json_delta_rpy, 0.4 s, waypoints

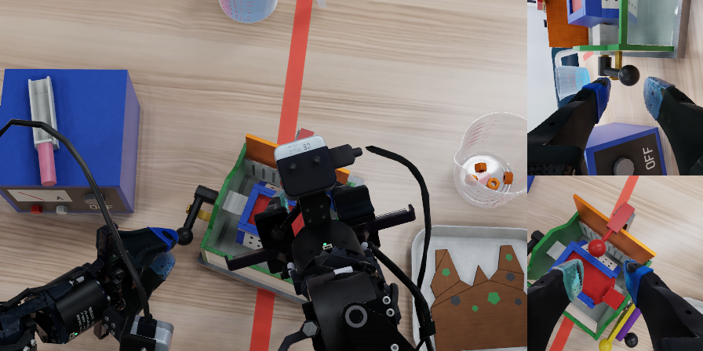R 304 -26 156, 68 23 -69, 39 -92 8, 31. L 256 104 74, 66 -61 -44, -47 11 -87, 28. Camera 57 -20 913, 33 4 -94, 13 -99 0

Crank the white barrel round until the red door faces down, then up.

{"right": {"position": {"x": -44.8, "y": -48.9, "z": -19.9}, "rotation": {"roll": -10.3, "pitch": -4.0, "yaw": 23.5}}, "left": {"position": {"x": -0.3, "y": 0.5, "z": -0.1}, "rotation": {"roll": 0.1, "pitch": 0.0, "yaw": 0.0}}}
